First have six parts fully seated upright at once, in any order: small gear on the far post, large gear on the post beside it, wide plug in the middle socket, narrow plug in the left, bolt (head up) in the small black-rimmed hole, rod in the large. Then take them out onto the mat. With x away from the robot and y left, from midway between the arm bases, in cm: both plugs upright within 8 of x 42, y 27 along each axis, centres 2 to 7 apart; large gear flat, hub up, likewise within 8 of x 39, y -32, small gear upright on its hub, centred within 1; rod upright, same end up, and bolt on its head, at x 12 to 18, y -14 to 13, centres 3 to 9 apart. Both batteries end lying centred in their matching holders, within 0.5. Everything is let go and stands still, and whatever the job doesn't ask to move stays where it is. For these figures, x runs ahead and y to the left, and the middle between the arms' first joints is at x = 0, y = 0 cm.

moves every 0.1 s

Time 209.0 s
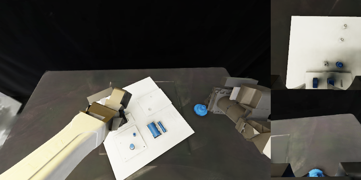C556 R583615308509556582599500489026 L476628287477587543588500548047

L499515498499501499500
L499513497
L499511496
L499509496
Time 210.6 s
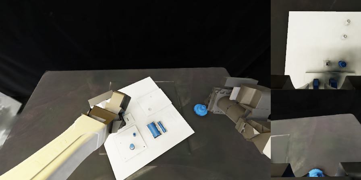C556 R583615308509556582599500489026 L476632286478588542588499547022

L499499500499500500468
L500499500499500500489
L501499500499500500493
L501499500499500500493
L501499500499500500493
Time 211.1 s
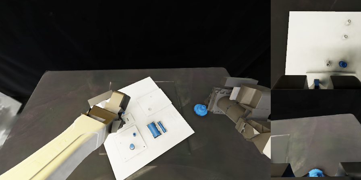C556 R583615308509556582599500489026 L476632286478588542588500547008

hold
hold
hold
hold
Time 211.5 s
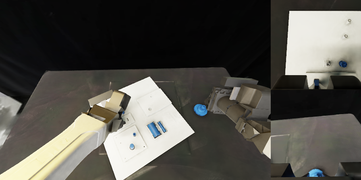C556 R583615308509556582599500489026 L476632286478588541588500547008

hold
L499494496499500501493
L497489492497500502493
L497475494498502501493
L498464496499503501493
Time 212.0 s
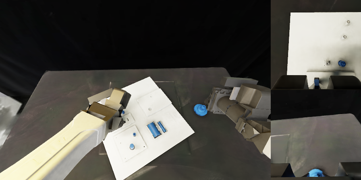C556 R583615308509556582599500489026 L476629285477589539588502547008

L490467502501507500493
L482472509504511499493
L456481513504515499493
L436487516504519500493
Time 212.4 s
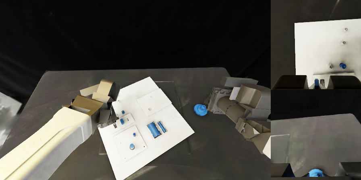C556 R583615308509556582599500489026 L467622288482590540592501540008

L420492516504520501493
L414494516504521502493
L419494517504520502493
L424494517505518502493
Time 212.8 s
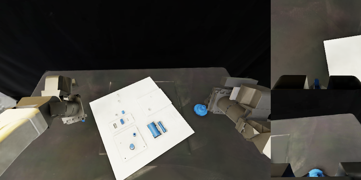C556 R583615308509556582599500489026 L437622291486590541595501531008

L443496518505513502493
L459499521506509502493
L480508518506506502493
L493516515506504502493
